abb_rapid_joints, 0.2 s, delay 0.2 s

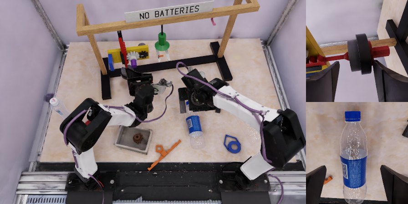R joints 36 90 68 -46 13 28, 280 -126 112, 41 4 -91, 10 -99 0, 87. L joints -41 105 48 47 -53 85, 418 149 172, 97 21 -11, -13 4 -99, 53. Camera -157 16 960, 49 4 -87, 1 -100 -4
T_ROB_R: MoveAbsJ [36.1,89.9,68.1,-46.3,13.0,28.0], vmax, fine, tool0;
T_ROB_R: g_MoveTo 86.9;
T_ROB_L: MoveAbsJ [-41.1,105.1,47.7,46.9,-53.1,85.4], vmax, fine, tool0;
T_ROB_L: g_MoveTo 53.1;

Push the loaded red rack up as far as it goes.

T_ROB_R: g_MoveTo 87.3;
T_ROB_L: MoveAbsJ [-40.8,102.8,48.5,49.2,-53.1,86.3], vmax, fine, tool0;
T_ROB_L: g_MoveTo 51.2;
